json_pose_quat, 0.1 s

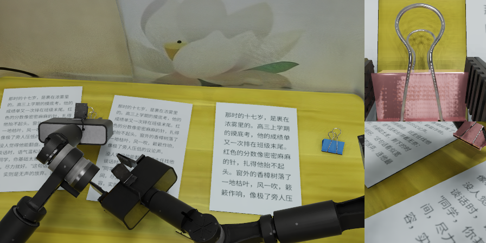R 470 154 69, 56 73 -40, 79 -61 0, 79. L 616 227 39, 67 -1 -74, -1 -100 0, 49. Camera 59 -22 941, 53 2 -85, 4 -100 0
{"right": {"position": [0.470, 0.154, 0.069], "rotation": [0.244, -0.750, -0.370, -0.491], "gripper": 0.079}, "left": {"position": [0.616, 0.227, 0.039], "rotation": [0.003, 0.934, -0.003, 0.358], "gripper": 0.049}}

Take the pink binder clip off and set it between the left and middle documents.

{"right": {"gripper": 0.080}, "left": {"position": [0.614, 0.227, 0.022], "rotation": [0.001, 0.934, -0.002, 0.357], "gripper": 0.006}}
